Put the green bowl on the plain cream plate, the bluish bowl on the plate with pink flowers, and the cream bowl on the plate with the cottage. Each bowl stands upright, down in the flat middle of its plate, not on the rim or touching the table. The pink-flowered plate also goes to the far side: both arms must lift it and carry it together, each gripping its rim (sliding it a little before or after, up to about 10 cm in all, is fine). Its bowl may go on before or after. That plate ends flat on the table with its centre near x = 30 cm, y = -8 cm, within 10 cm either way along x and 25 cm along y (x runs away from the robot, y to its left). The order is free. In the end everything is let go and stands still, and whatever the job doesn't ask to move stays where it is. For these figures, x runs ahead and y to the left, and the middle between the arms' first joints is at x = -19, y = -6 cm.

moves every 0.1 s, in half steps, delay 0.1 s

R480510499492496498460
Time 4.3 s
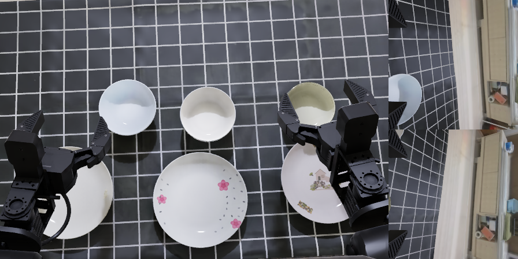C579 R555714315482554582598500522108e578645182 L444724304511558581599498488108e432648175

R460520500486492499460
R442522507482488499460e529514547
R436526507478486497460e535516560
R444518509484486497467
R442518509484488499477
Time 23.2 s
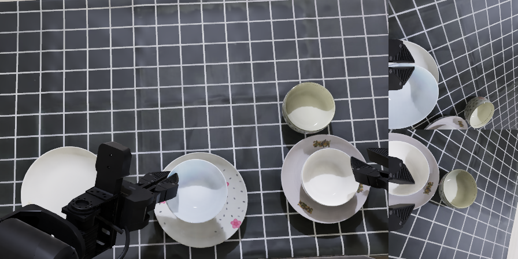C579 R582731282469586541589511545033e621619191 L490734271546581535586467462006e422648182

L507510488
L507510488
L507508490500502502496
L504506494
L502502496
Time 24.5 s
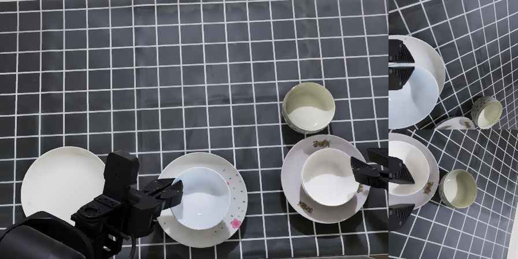C579 R582731282469586541589511545033e621619191 L492741268546582534586468460006e423649182

L502518500
L502518502
L502516500
L502514500
L502514502
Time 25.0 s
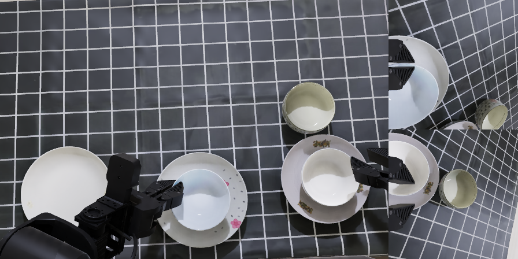C579 R582731282469586541589511545033e621619191 L492745268546582534586468460006e424650183

L502514502
L502514500
L500508500
Le492500506
Le492500506
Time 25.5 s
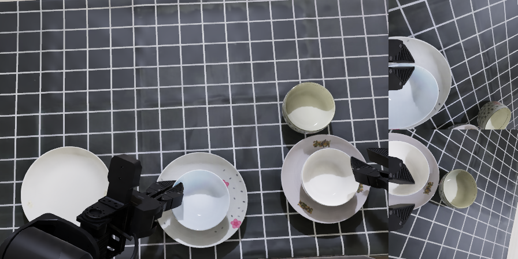C579 R582731282469586541589511545033e621619191 L493747268546582534586468460006e425650184

hold
hold
hold
L500500500500500500530
L500502500500500500530
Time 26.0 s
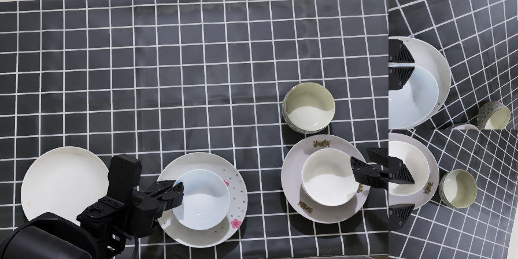C579 R582731282469586541589511545033e621619191 L492747268546582534586468460008e424650184

L500502500500500500524
L500502498500500500510
hold
hold
hold
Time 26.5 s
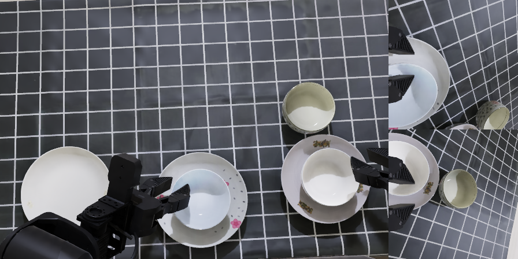C579 R582731282469586541589511545033e621620192 L493747269547581535586468460034e424650184

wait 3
R495500526500504498505 L494482502
R489502555500506498505 L488466505
R482498577502506500500 L485456513
R484500579502508500500 L487456513
R482500579502508500500 L487454511
R485500555 L490468509
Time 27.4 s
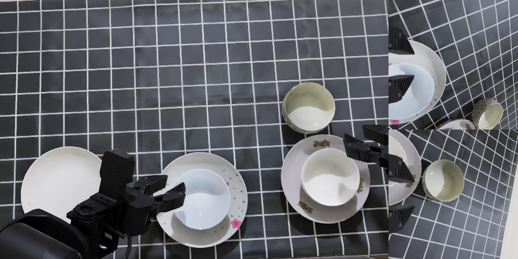C579 R579732295472587542591510540038e618627199 L490739269547582534586468460034e421648183

R487502555502504502500 L490478507
R489508555502506500500 L492482504
R485506559502506500500 L492482506
R487504547 L494484506
R490502539500504500500 L494486504
